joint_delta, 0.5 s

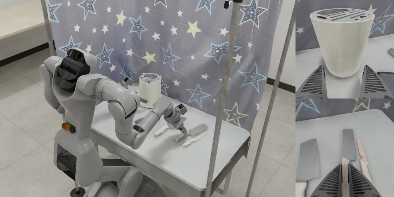R joints -63 10 -3 -100 31 -70 -49, 573 -178 32, 51 -15 -85, -26 -97 2, 19. L joints 71 19 2 -103 -11 49 -13, 638 233 77, 76 -20 -62, -26 -97 0, 119. Camera -765 -996 1345, 63 53 -56, 64 -77 0

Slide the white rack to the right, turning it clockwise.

R502390364453462512553495 L459494513543504494500501
